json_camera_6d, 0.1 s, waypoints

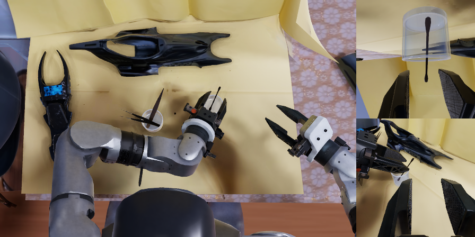R 190 -5 868, -73 -60 34, 67 -73 14, 29. L 77 -40 934, 39 -66 64, -88 -46 6, 29. Camera 970, 0 -15 -99
{"right": {"position": [0.190, -0.005, 0.868], "rotation": [-0.167, -0.327, -0.930, 0.668, -0.731, 0.137], "gripper": 0.029}, "left": {"position": [0.077, -0.040, 0.934], "rotation": [-0.254, 0.588, 0.768, -0.885, -0.462, 0.061], "gripper": 0.029}}

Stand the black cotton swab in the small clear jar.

{"right": {"position": [0.190, -0.006, 0.868], "rotation": [-0.168, -0.328, -0.930, 0.667, -0.733, 0.138], "gripper": 0.030}, "left": {"position": [0.059, -0.031, 0.876], "rotation": [-0.255, 0.584, 0.770, -0.878, -0.474, 0.069], "gripper": 0.030}}
